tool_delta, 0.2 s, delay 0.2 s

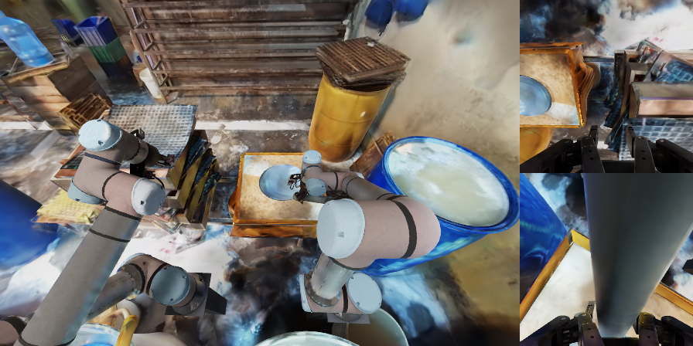R 222 917 544, 5 100 -8, -86 0 -50, 47. L -370 560 496, 4 88 48, -100 2 3, 40. Camera 1724, -2 78 62, 100 2 0

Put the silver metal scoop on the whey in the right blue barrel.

R502499468500500500459 L500500500500500500501
